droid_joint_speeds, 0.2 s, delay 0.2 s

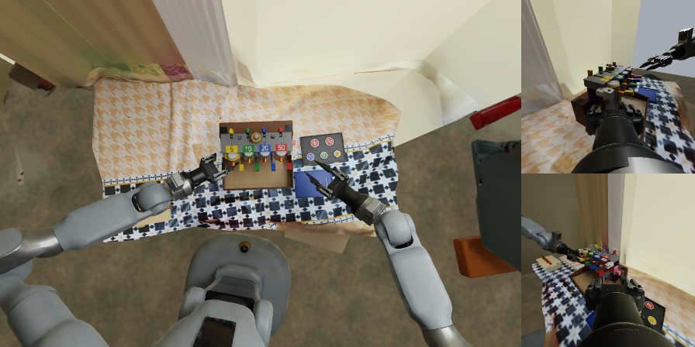R joints -36 22 -27 94 55 4 -33, 507 -179 168, 49 80 -35, 85 -53 -1, 45. L joints 25 -27 55 -103 -59 -7 -2, 504 74 107, 62 -69 -37, -74 -67 0, 38. Camera 364 -40 1082, 10 2 -99, 18 -98 0

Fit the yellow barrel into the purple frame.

[0.00, 0.00, 0.00, 0.00, 0.00, 0.00, 0.00, 0.55, -0.02, -0.02, -0.01, 0.06, -0.02, 0.01, 0.05, 1.00]
